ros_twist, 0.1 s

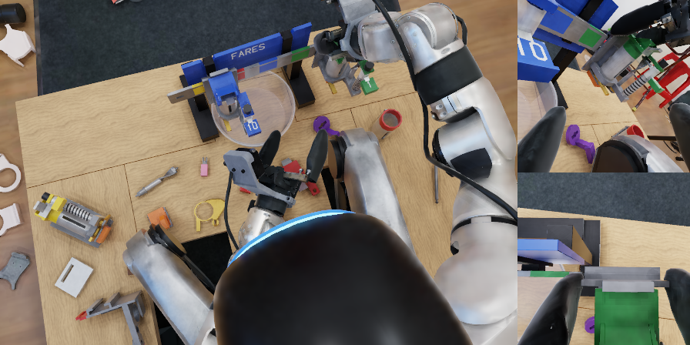R 400 -224 360, 56 -2 -83, -3 -100 0, 58. L 277 -99 330, 72 -69 -3, -51 -57 64, 83. Camera 118 34 942, 21 -9 -97, -38 -92 0

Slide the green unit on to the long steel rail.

right_twist: {linear: {x: 0.003, y: 0.022, z: 0.003}, angular: {x: 0.07, y: 0.03, z: 0.04}}
right_gripper: {position: 0.017}
left_twist: {linear: {x: 0.000, y: 0.000, z: 0.000}, angular: {x: 0.00, y: 0.00, z: 0.00}}
left_gripper: {position: 0.085}
